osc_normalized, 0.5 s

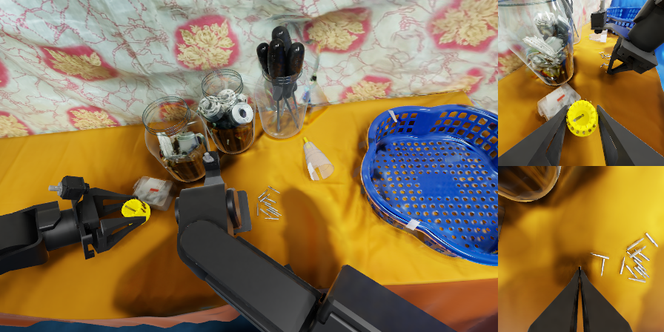R 493 62 13, 29 8 -96, 23 -97 -1, 2. L 482 221 60, 53 -70 -47, -79 -61 1, 45. Camera 309 -53 488, 54 14 -83, 11 -99 -10

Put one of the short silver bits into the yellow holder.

[-0.008, 0.050, 0.148, 0.140, -0.126, 0.199, 1.00, 0.000, 0.000, 0.000, 0.000, 0.000, 0.000, 0.33]
